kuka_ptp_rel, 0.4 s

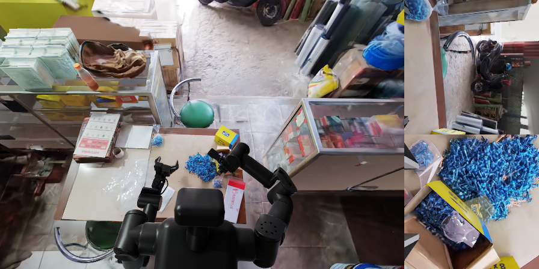R joints -51 -33 62 -100 -76 88 -28, 428 -133 141, 25 3 -97, 79 -58 18, 77. L joints 20 9 -2 -107 7 10 -5, 466 210 160, 95 -18 -24, -18 -98 4, 107. Camera -13 -4 1361, 48 1 -88, 5 -100 2

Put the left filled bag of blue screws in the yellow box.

R: PTP_REL {A1 5.58, A2 1.77, A3 -4.18, A4 8.49, A5 -37.38, A6 -7.34, A7 -39.67}
R: GRIP(81.7)
